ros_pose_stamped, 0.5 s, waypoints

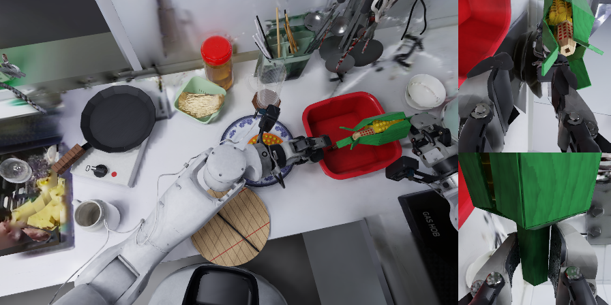R 593 -391 181, 84 53 -8, 16 -11 98, 24. L 497 -180 180, 46 -86 -22, 12 -18 98, 29. Camera 218 -6 841, 32 5 -95, 16 -99 0
right_pose: {position: {x: 0.5932, y: -0.3910, z: 0.1806}, orientation: {x: 0.411, y: 0.609, z: 0.621, w: 0.275}}
right_gripper: {position: 0.0236}
left_pose: {position: {x: 0.4970, y: -0.1796, z: 0.1804}, orientation: {x: 0.755, y: 0.195, z: 0.146, w: 0.609}}
left_gripper: {position: 0.0288}

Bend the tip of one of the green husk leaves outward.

right_pose: {position: {x: 0.5932, y: -0.3908, z: 0.1806}, orientation: {x: 0.411, y: 0.609, z: 0.621, w: 0.275}}
right_gripper: {position: 0.0000}
left_pose: {position: {x: 0.4919, y: -0.1984, z: 0.2107}, orientation: {x: 0.725, y: 0.184, z: 0.156, w: 0.645}}
left_gripper: {position: 0.0302}
